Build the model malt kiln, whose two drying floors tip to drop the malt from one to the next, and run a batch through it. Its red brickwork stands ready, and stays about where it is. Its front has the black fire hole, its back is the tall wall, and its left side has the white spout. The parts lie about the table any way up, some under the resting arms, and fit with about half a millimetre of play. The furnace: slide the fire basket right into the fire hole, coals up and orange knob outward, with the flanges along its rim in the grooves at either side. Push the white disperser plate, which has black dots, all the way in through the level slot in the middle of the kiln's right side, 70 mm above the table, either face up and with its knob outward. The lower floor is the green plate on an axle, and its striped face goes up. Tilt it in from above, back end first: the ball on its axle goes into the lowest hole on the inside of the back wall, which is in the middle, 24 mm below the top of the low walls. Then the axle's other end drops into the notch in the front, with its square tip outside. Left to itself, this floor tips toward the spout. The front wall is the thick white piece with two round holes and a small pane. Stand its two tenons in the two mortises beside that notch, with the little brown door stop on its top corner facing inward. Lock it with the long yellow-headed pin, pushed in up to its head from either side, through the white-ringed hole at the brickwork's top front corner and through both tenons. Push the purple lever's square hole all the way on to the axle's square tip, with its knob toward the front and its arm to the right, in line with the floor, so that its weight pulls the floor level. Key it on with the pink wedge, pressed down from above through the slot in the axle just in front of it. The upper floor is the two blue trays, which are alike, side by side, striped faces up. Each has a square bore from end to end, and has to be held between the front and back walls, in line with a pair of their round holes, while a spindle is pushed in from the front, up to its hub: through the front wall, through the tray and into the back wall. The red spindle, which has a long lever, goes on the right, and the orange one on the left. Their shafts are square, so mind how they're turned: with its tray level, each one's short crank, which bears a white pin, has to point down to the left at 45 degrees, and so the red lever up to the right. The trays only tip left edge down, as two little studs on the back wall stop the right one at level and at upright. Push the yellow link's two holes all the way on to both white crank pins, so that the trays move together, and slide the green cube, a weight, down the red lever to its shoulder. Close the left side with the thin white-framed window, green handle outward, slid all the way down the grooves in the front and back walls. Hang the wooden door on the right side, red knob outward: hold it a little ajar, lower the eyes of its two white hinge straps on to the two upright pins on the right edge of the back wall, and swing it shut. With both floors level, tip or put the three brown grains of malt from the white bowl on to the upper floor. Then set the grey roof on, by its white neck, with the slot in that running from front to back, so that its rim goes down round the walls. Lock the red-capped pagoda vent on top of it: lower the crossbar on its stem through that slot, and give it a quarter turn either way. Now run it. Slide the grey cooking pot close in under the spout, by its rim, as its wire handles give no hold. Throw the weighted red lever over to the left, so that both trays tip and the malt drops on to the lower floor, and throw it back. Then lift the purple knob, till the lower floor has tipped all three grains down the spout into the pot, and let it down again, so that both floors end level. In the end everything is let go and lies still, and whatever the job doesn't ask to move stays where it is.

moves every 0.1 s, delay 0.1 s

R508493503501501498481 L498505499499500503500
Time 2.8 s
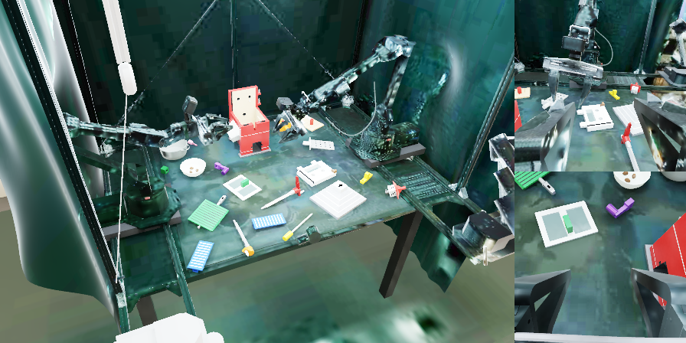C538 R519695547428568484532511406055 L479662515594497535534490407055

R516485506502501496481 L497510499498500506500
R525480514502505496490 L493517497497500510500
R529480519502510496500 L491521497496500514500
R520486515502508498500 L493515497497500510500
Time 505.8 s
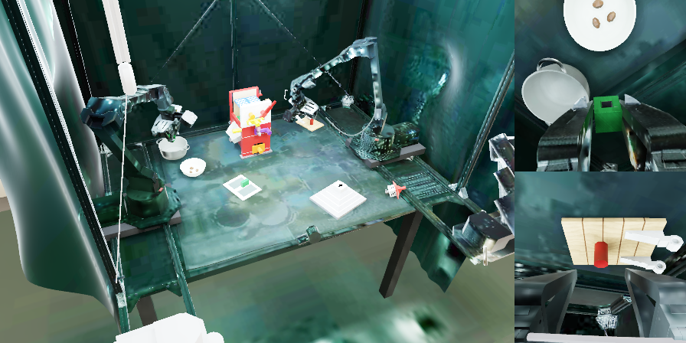C538 R564722631538587532563501422044 L422692548504599516470517406022

L528434512512492495490
L529434513513492495490
L529434513513491494490
L534441514515490493490
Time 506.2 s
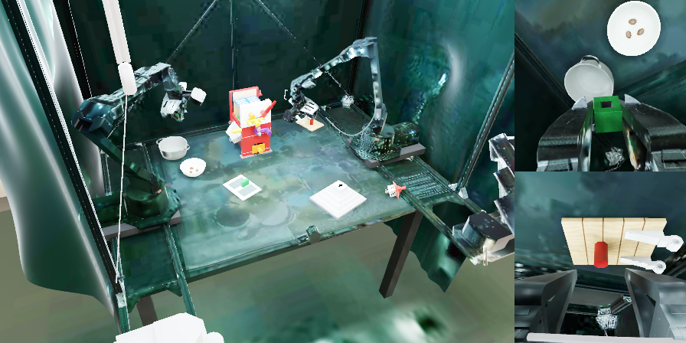C538 R564722631538587532563501422044 L432671552507595530481530407022

L537447515516488493490
L541463517517488493490
L541476518517488492490
L529486514513492494490
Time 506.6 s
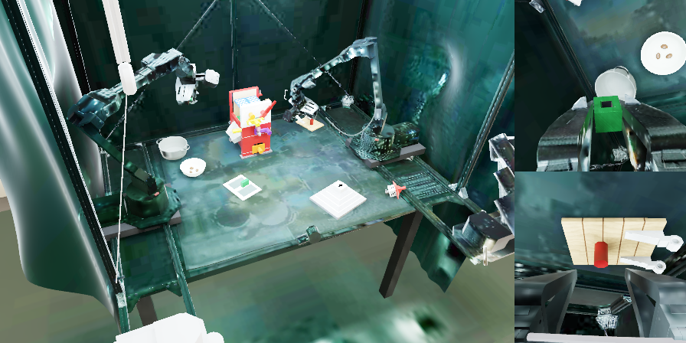C538 R564722631538587532563501422044 L445659556508588547498547412022

L529488514513492494490
L533490516515489493490
L530490513513493494490
L532490513513494494490
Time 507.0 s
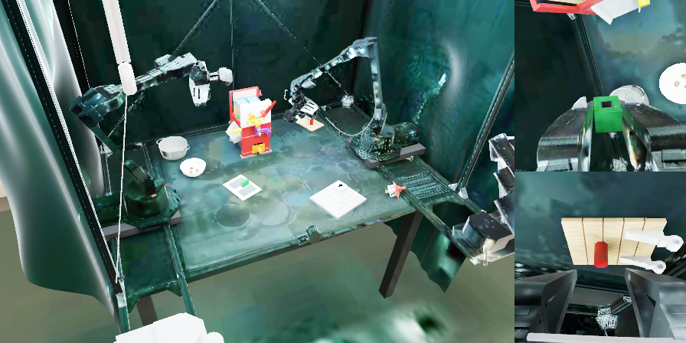C538 R564722631538587532563501422044 L456658559507580559509559420022

L534490516515490493490
L529490512513492494490
L532489512514493494490
L535488515515490492490
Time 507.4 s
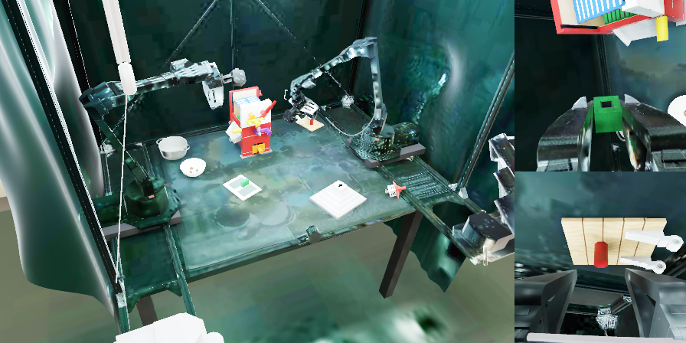C538 R564722631538587532563501422044 L465659563503571570521568430022

L530489512512493494490
L532488512514493494490
L535487514516490492490
L529487511513493493490
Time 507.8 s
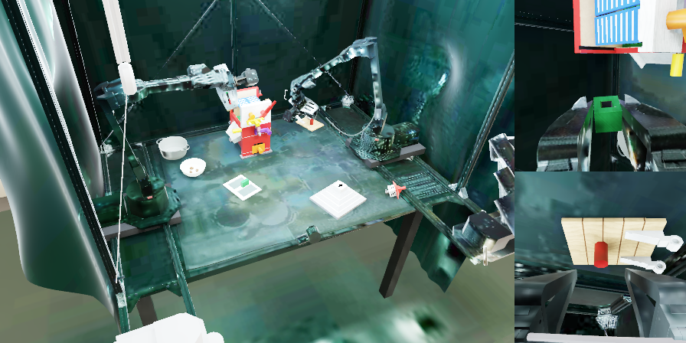C538 R564722631538587532563501422044 L476659566499560580533576444022

L531487511513493494490
L534486514515490492490
L528486511513492493490
L530487510514492493490
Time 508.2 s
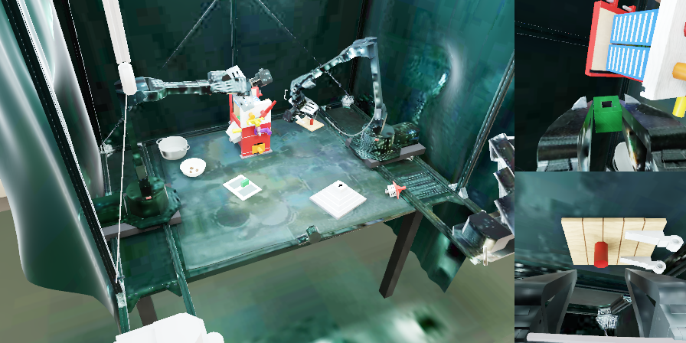C538 R564722631538587532563501422044 L486659569494549587541581457022

L534488513516490491490
L528489510513492493490
L529491509514492493490
L532493511515490491490
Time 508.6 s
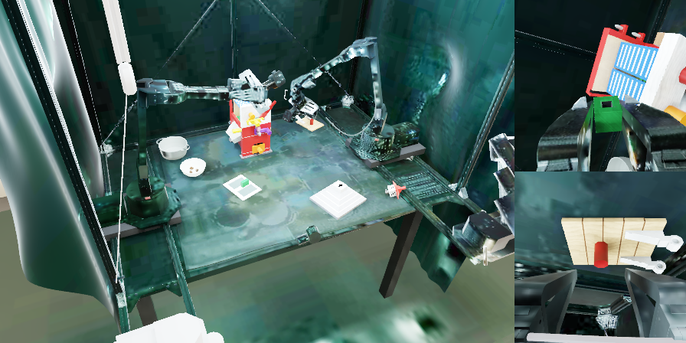C538 R564722631538587532563501422044 L496660573487537592549583473022

L528494510513492492490
L529494509514492491490
L532495511516491490490
L527493509514492492490
